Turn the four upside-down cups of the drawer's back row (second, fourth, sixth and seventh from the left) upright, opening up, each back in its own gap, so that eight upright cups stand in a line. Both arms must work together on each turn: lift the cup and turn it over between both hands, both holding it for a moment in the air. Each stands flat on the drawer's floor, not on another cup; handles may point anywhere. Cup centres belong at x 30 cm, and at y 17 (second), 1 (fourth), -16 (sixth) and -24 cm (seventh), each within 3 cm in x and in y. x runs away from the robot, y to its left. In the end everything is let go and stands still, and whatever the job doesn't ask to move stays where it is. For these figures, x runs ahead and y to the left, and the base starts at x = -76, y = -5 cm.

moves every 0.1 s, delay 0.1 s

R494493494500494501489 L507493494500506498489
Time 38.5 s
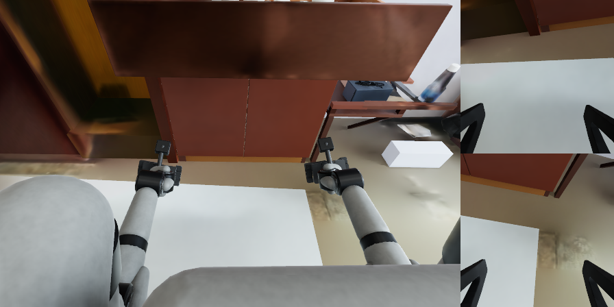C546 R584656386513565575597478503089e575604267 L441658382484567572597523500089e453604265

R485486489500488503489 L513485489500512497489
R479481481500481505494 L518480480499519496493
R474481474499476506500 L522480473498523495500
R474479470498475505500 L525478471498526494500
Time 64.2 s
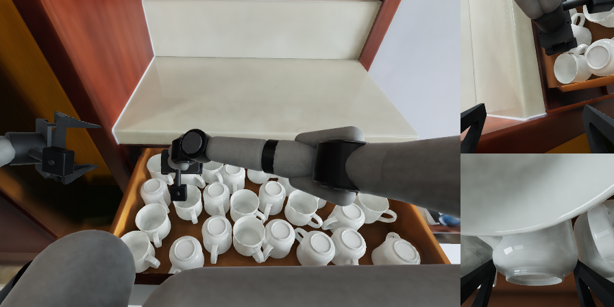C546 R468637374499586550400500498073e545563312 L429588347558554561483581444087e422583238

R501498501
R501498501
hold
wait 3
R500499500500500500460
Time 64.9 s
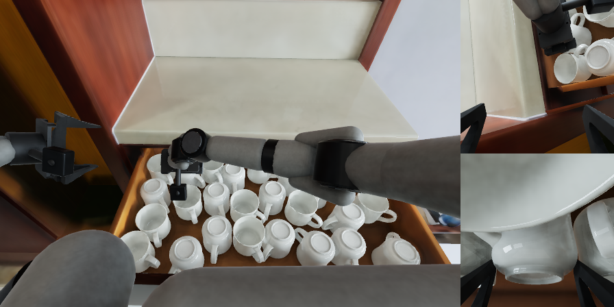C546 R468637375499586550400500499073e545563312 L429588347558554561483581444087e422583238

R500499500500500500460
R500500500500500500460
R500500500500500500460
R501500500500500500460
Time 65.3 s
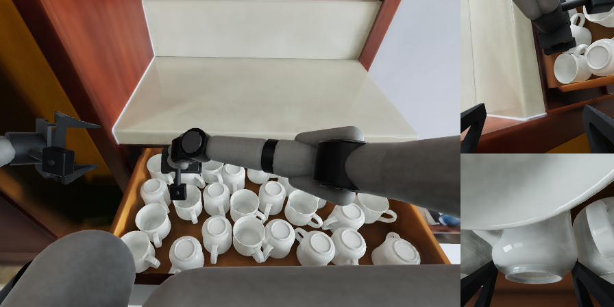C546 R468637375499586550400500499069e545563312 L429588347558554561483581444087e422583238

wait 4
R498496497501499499490
R497493493503498499490
R496486489506496498490
R498482489509496498490
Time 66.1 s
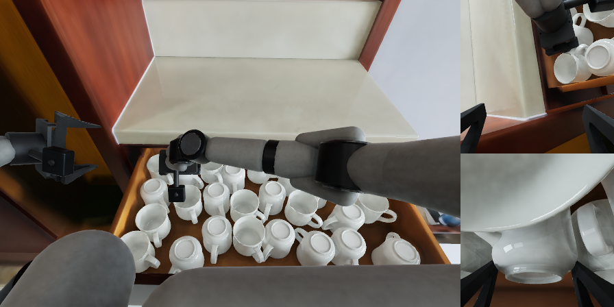C546 R466635372498585552400500496069e547563312 L429588347558554561483581444087e422583238

R503477493513498500490
R507476495515499502490
R510477495512502505490
R511476496509505509490
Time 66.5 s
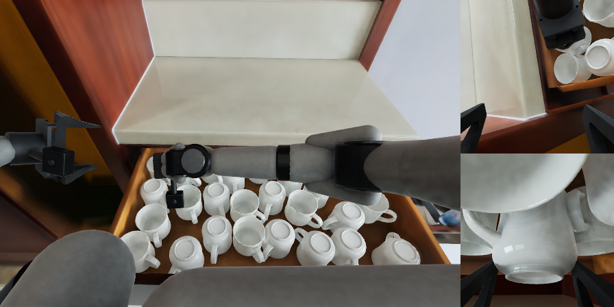C546 R466627367493575565400498492069e554563312 L429588347558554561483581444087e422583238

R512477496504505512490
R514480496500504513490
R516482497496504515490
R515482497494504518490
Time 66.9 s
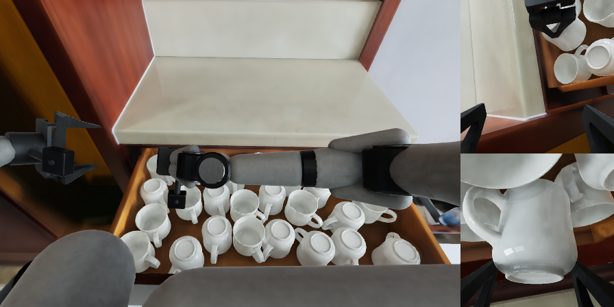C546 R470618364484571568402481497069e565563310 L429588347558554561483581444087e422583238

R515484495492504518490 L503498499501501500500
R515486495491503517490 L507497498501503501500
R514487496491502517490 L511497498501504501500
R513487497491502517490 L515496498502505501500
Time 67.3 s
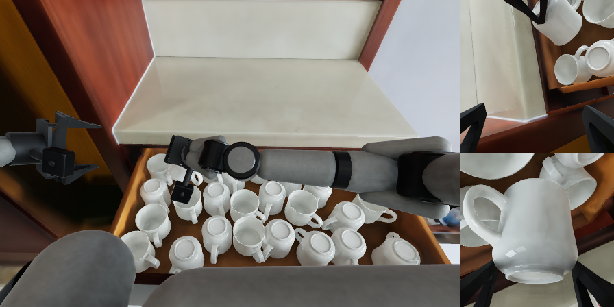C546 R474612362468573561410457503069e577564307 L430588346559554560481582446087e422584238

R513488498490503517490 L518495497502506502500
R512489497490502517490 L520494497503507502500
R512490497490501517490 L522493496503508502500
R512491496490501517490 L524494496503508503500
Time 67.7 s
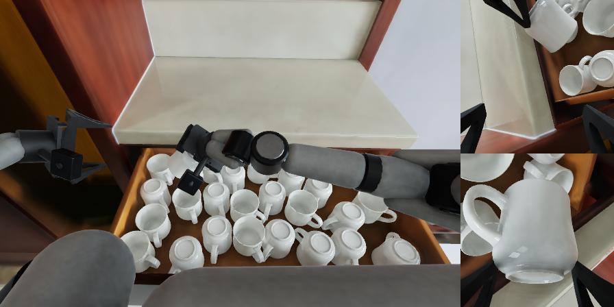C546 R479607361452571551423438513069e587566302 L437586345563553557475583450087e422584238

R512491496490501517490 L526493495504509503500
R511490496489501516490 L527493495504509503500
R510490497489501516490 L527493496503509503500
R510490497490501517490 L527493496503509504500
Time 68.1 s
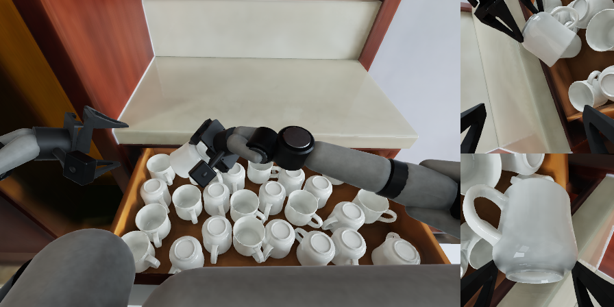C546 R483603359436565541439425525069e594568297 L447584344567552552467584458087e422583239

R510490496490501517490 L526493495504509504500
R510491496490501517490 L527493495504509503500
R510491497490501517490 L527494495503509503500
R510490497489501517490 L527493495504510504500
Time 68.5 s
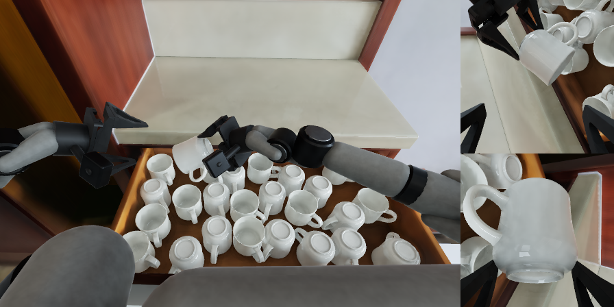C546 R487600358423554533458417538069e599570292 L457581342571553547459585467087e421582241

R511490497489501517490 L526493495504510504500
R511491498490502517490 L526493495504509504500
R512492499490502517490 L526493495504509504500
R511493499489501517490 L526493495503509503500
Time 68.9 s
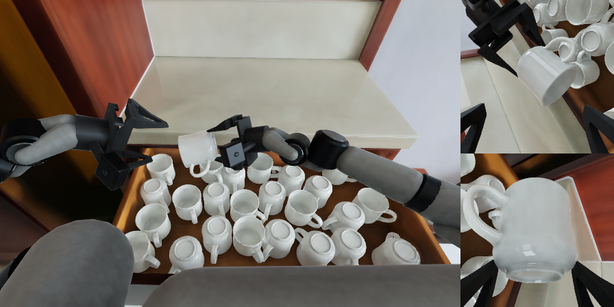C546 R491596357412539527479416551069e603572287 L468579340574554540451584477087e419581244

R511492499489501517490 L524493496503508503500
R511491499490502517490 L522493496503508503500
R511490499490502518490 L520494496503507503500
R512490499490502518490 L519495496503507503500
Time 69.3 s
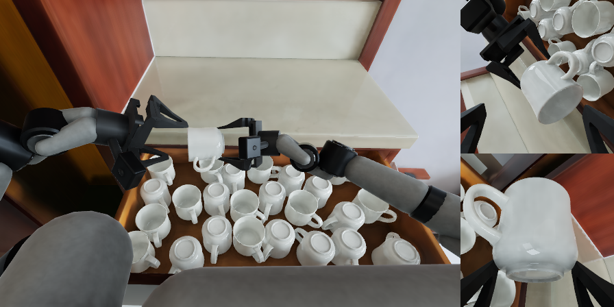C546 R495593356405521524499423564069e604575283 L477576339576555534446583487087e418579248

R512491500490502517490 L518496496503506503500
R511492500490502516490 L515496497502505502500
R507494500494502511490 L509496498501503501500
R507493500495501510490 L507497499501502502500
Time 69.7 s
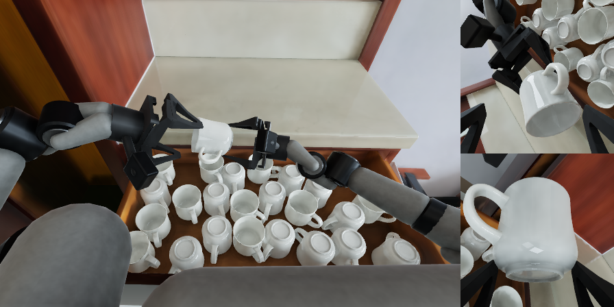C546 R499590355403504524515434573069e604578280 L483575338577556530443582494087e416577251

R508492501494501511490 L507498499501503502500
R509492502494502511490 L508498498501503501500
R505495501496501507490 L504499499
R505495501496501507490 L505499499
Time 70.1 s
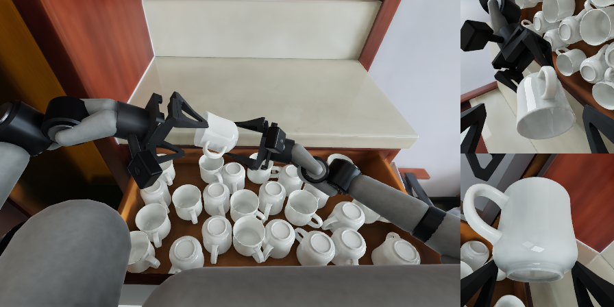C546 R501588355403493525524442578069e604580278 L486574337577556529442581497087e416576253

R507493501495501510490 L505499499500502501500
R508492500495501511490 L506498499
R505495500496501507490 L504498500
R503497501499501503490 L502499499
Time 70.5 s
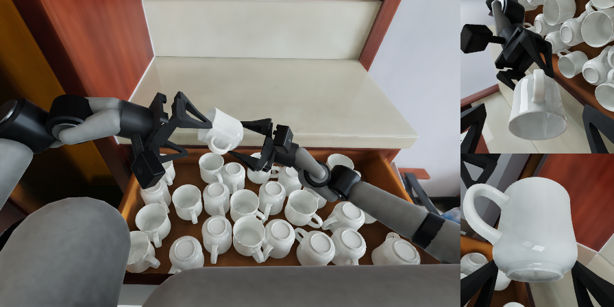C546 R504587355405485527531451581069e604581277 L487574337578557528441581498087e416575254

R501496501
R501495501
R502496502
R501496501
R501497501
R501498501
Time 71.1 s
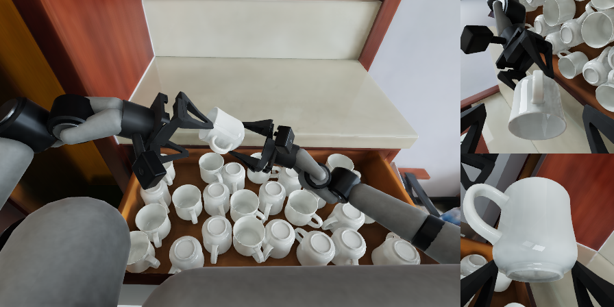C546 R504587355405484527532452581069e604582276 L488574337577557527441581499087e415575254

R500498500
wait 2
L506504502501500500460
L511508503501500500460
L513509504501500499460
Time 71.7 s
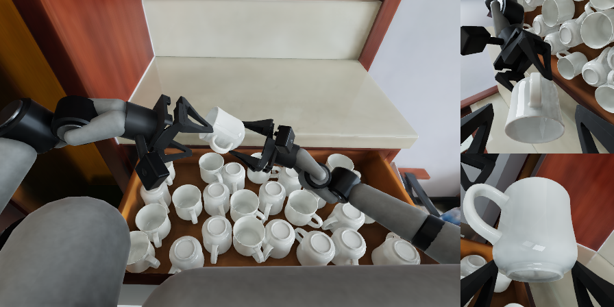C546 R504587355405483528532452581069e604582276 L489576337577558527440580498063e416575255

L512506505501500499477
L510505504501500499494
L507502503
L506502503
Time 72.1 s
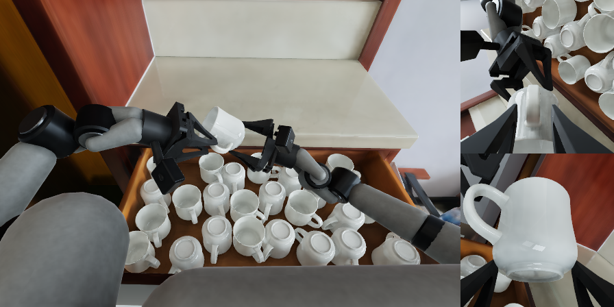C546 R504587355405483528532452581069e604582276 L494579338577557527441581499030e417577256

L506502503e507510503
L506502503e508511503
L505504502
L504505502
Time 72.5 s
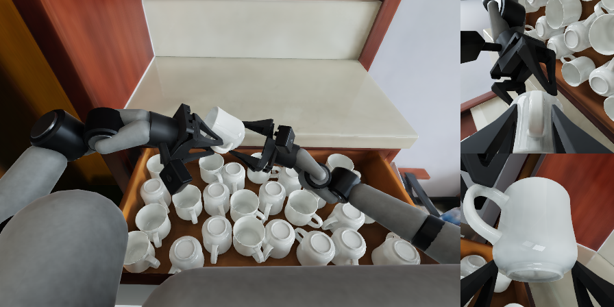C546 R504587355405483528532452581069e604582276 L496580339578556527442582499030e419580257

L502503502
hold
L499500502501499501470
L499500501500499501470
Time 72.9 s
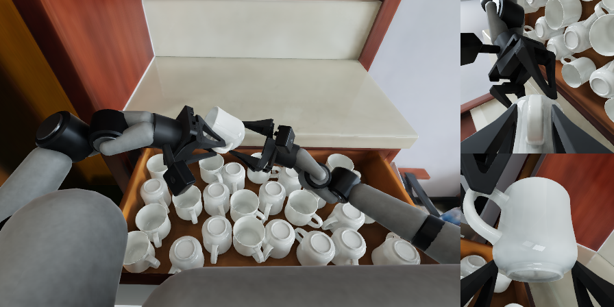C546 R504587355405483528532452581069e604582276 L497581339578556527442581500023e420581258

L499500501500500501484
L500500501500500500492
L499500501500500500492
L500499500500500500492
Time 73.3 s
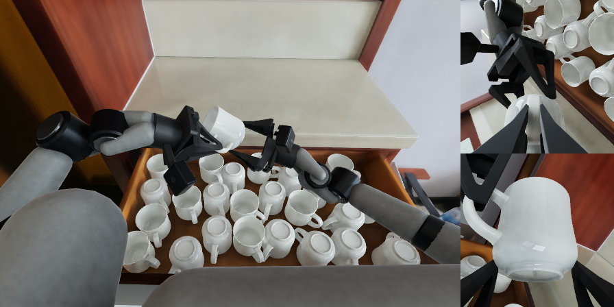C546 R504587355405483528533452581069e604582276 L497581339578556528441581500009e420581258

hold
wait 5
R500499500500500500521
R500499500500500500521
R500499500500500500518
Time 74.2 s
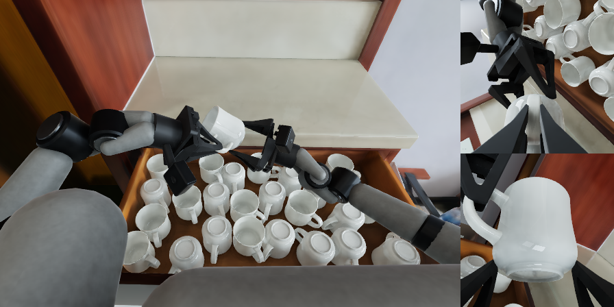C546 R504587355405483528533452581077e604582276 L497581339578556528441581500009e420581258

hold
hold
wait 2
R511506500 L497504500500499503492
R521511499 L493508500500499506492
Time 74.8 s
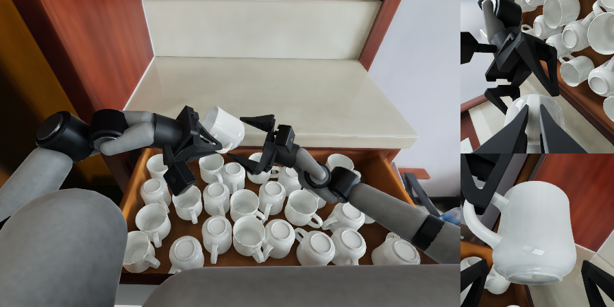C546 R504586355406482527533451581087e604582276 L497582339578557528441581499009e420581257

R532512498 L490513501500498510492
R536513493 L489515501500498511492
R532510493 L491512500500498510492
R532506492 L489515500500497511492e500500497
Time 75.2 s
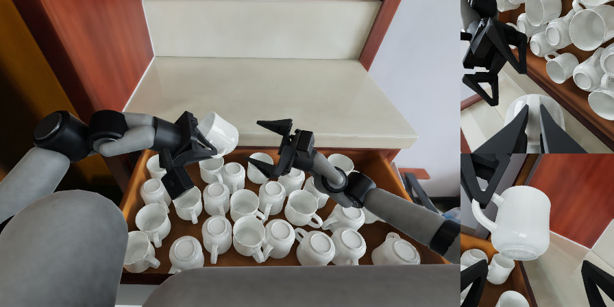C546 R516589354406481528534451581087e608579273 L494586340570565529433574498009e419580257

R534502490 L486518501500496514492e500501497
R533501490 L487517501500497512492
R531498489 L488516501500497512492
R532496487 L485518501500497514492
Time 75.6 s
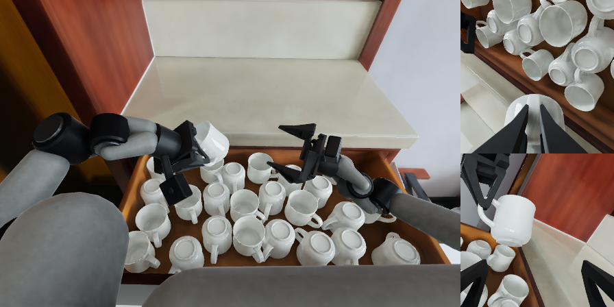C546 R528589351406481528534452581087e614572270 L489593340557575532422562495009e418580256

R531496489 L486517501500497513492
R531495488 L484519501500496515492
R532493486 L482523501500496518492e500500499
R522496491 L488517499500498512492e502503499
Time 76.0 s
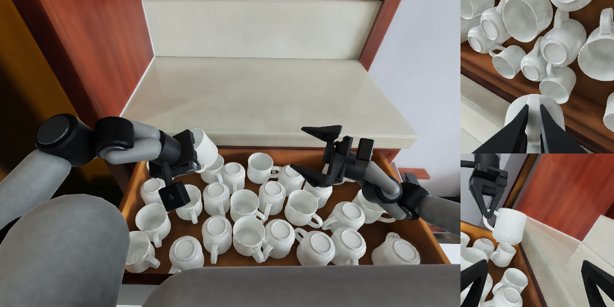C546 R541586346406481528534452581087e619563267 L483600341539585534411545491009e418578255

R508500496 L488515500500498512492
L485518501501497515492
L489514500500498511492
L493510501500498508492
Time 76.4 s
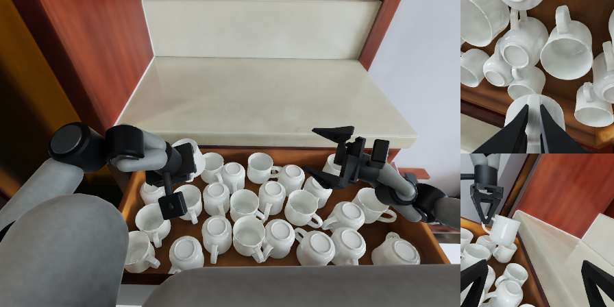C546 R544586345406483528533452581087e621559266 L477608340521592534405527486009e421583255

L489512502501498511492
L488513501501497512492e511512499
L493509500500498507492
L495506499500499506492
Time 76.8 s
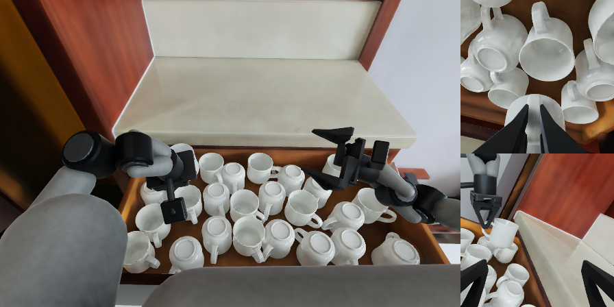C546 R544586345406483528533452581087e621559266 L473613341508593535402514483009e425588255

L493505501500499506492
L494505500500500506492
L494505501501500506492
L493505501501499506492
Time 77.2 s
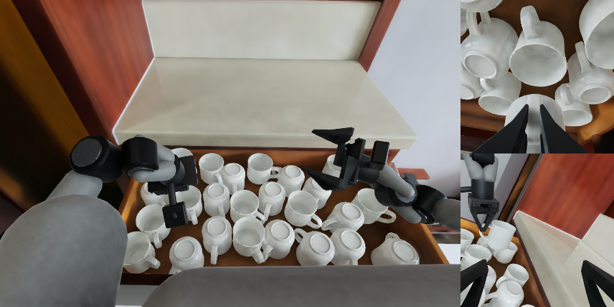C546 R544587345406483528533452581087e621559266 L472617341501594535402508482009e426589255

L493505500500499506492
L495504500500499504492
L497501500
L498500500
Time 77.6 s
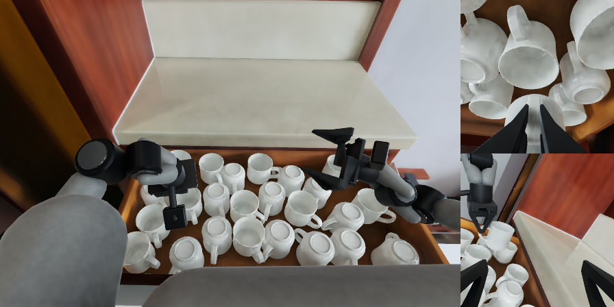C546 R544587345406483528533452581087e620559266 L470619341496594535402503481009e426589255

L498500500
L498499500
L498499500
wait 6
L496501507503500498492
L493504514505500496492
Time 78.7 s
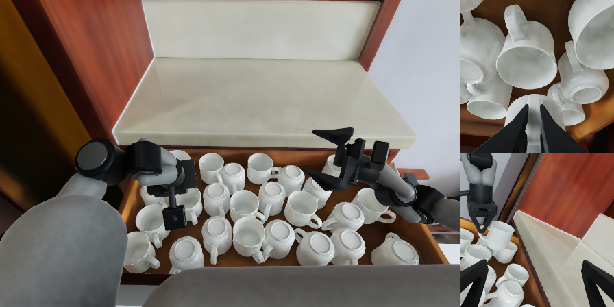C546 R544587345406483528533452581087e620559266 L469619341494593536402502480009e426589255

L498511517498502492492e490486511
L502516517491505491492e483473526
L501511519487506496492
L503506520486506499492
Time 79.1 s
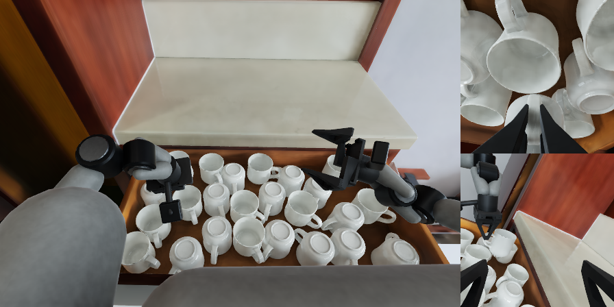C546 R544587345406483528533452581087e620559266 L468625347503595530402508483009e424585261

L505499525489506503492e500464550
L502495534494505506492e506465550
L501493538503503506492
L502493540510502504492
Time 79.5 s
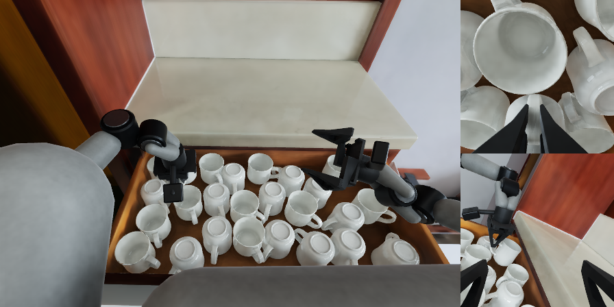C546 R544587345406483528533452581087e620559266 L467628357498599515401500489009e424575278

L508509526511501501492e512511505
L507520516509499499492e509515496
L507516507505499498492
L508515500501498497492
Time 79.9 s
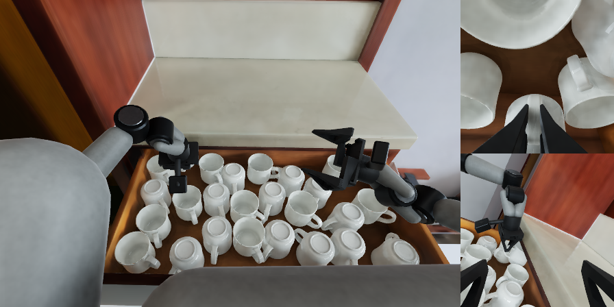C546 R544587345406483528533452581087e620559266 L467632367493596529401496489009e429578281

L506512501500497497492
L505512501499496497492
L504511500499497497492
L504508499499498498492
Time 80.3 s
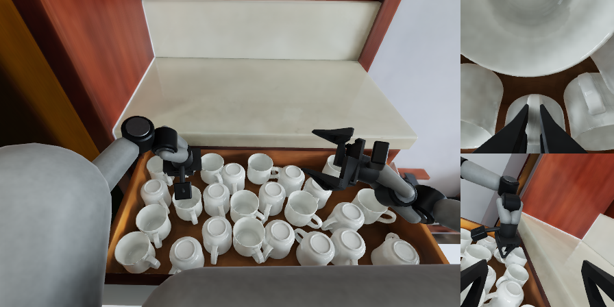C546 R544587345406483528533452581087e620559266 L468637367493596528401497485009e431582280

L505505500
L504506499499498498492
L504507498498498498492
L504508497498498498492
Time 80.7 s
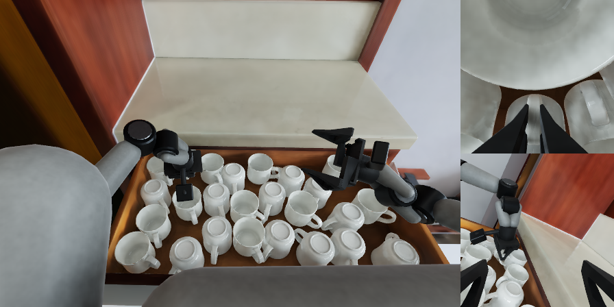C546 R544587345406483528533452581087e620559266 L469640367493596527401498483009e432583280

L504505498
L504502499
L503501499
L503500500
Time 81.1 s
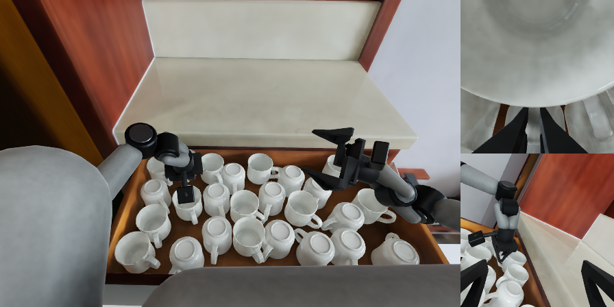C546 R544587345406483528533452581087e620559266 L469642366493596526402498482009e433583280

L503500500
L503500500
L503500500
L503500500
L502499500
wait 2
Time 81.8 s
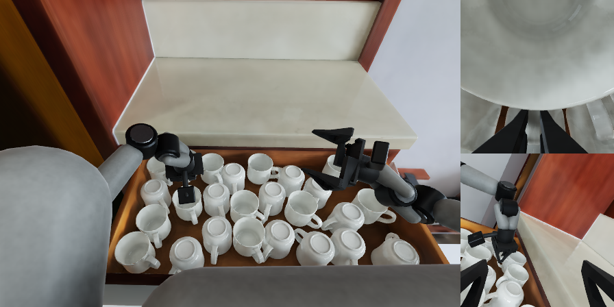C546 R544587345406483528533452581087e620559266 L469642366494596526402499481009e433584280

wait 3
L500499500499500500516
L500499500499500500516
L500498500500500500513
L500501498
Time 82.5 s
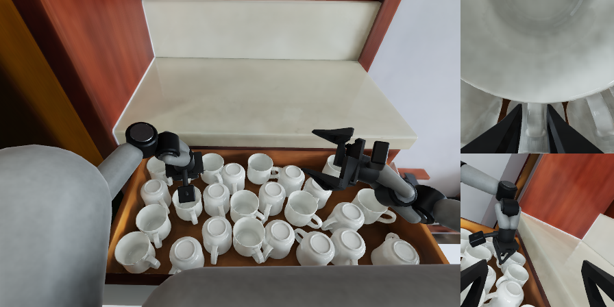C546 R544587345406483528533452581087e620559266 L469641367494596526402499482022e433583280

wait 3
L500494498
L501489497
L499479495
L496473494
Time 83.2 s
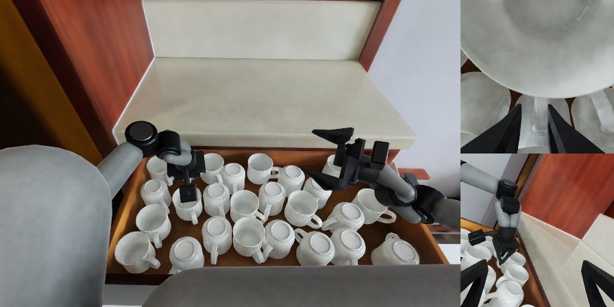C546 R544587345406483528533452581087e620559266 L472639365496597525402501482023e432582280

L500469494501499502540
L504467495501499502540e483473503
L518479497501501501540e492479508
L526490501503503502525
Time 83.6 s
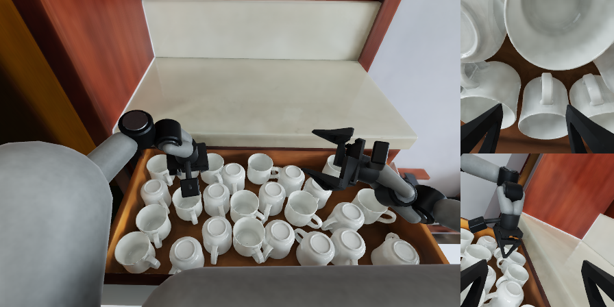C546 R544587345406483528533452581087e620559266 L475628362496597526402501482062e428577280

L534497502503503502513
L525499501e507496510
L523497503502501501500e505491511
L523494507504501501500
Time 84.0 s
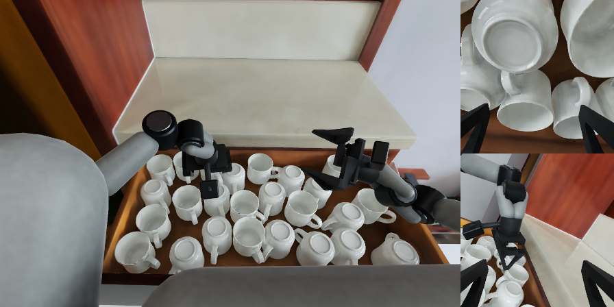C546 R544587345406483528533452581087e620559266 L487627361496596527401500486080e431577284

L527496506504501501500
L527497502
L519498502502501501500e506490512
L513498503e502485512
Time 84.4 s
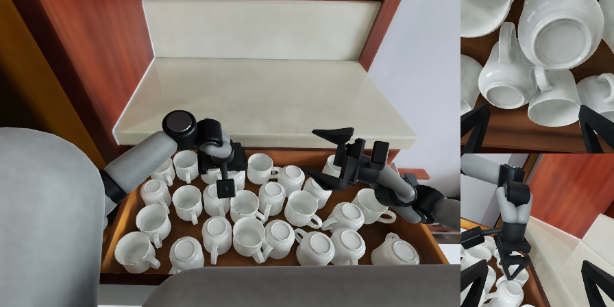C546 R544587345406483528533452581087e620559266 L498627362497596529401501488080e434577287

L510495506503501501500
L507496507
L510498503
L508499502e502490507
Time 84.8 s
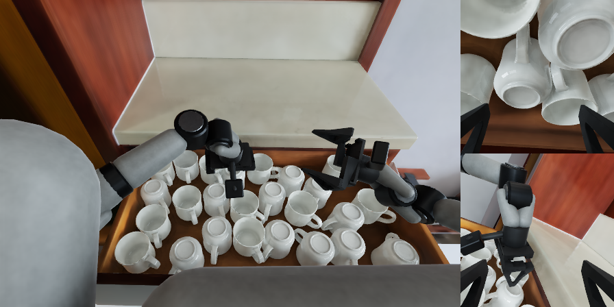C546 R544587345406483528533452581087e620559266 L502626362497595531401500489080e436574291

L505498503502500501500e500486508
L505496505
L503497505
L502499503
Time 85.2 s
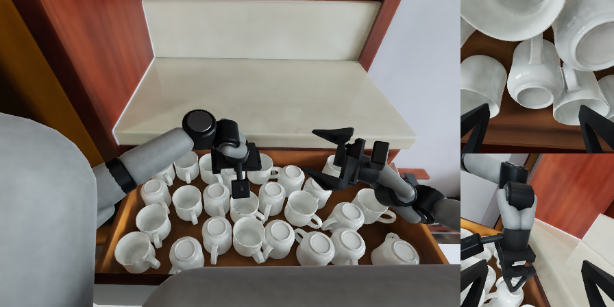C546 R544587345406483528533452581087e620559266 L505626363497595531401500489080e437572293

L502499502e500492504
L499499503e499492503
L499497503
L498498503
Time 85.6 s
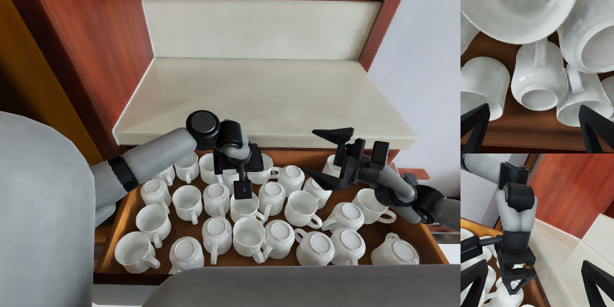C546 R544587345406483528533452581087e620559266 L507626362497595532401500490080e437571294

L498498503
L498499502
L498499502
L499499502
L499498501
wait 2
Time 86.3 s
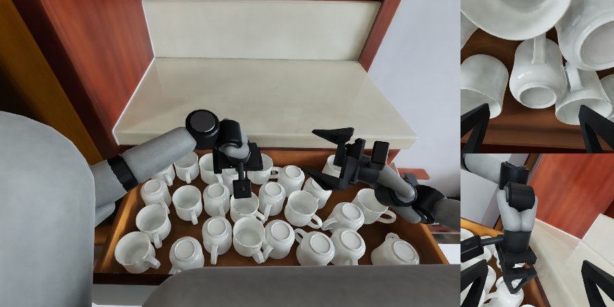C546 R544587345406483528533452581087e620559266 L506626363497595532401500490080e437571294

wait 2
L501507501503501500496
L500515503505501501500
L501523500506501501500
L503526498506501500500
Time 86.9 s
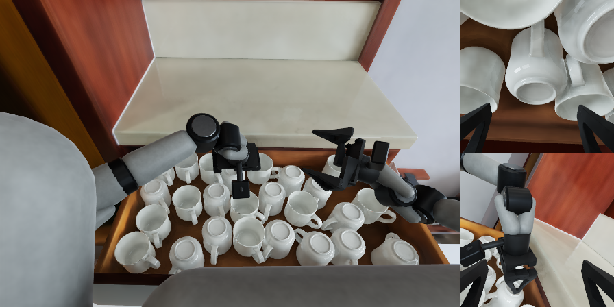C546 R544587345406483528533452581087e620559266 L506628366496592539401500490077e437572293

L503523498505500500500
L502516501
L502510503502500500500
L503504506
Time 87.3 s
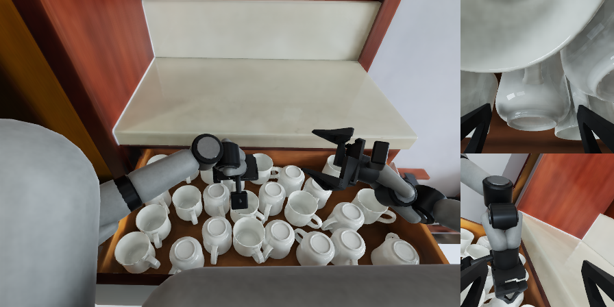C546 R544587345406483528533452581087e620559266 L505637366494589545401499489077e438576290

L504502505
L503502505
L502501503
L500501504
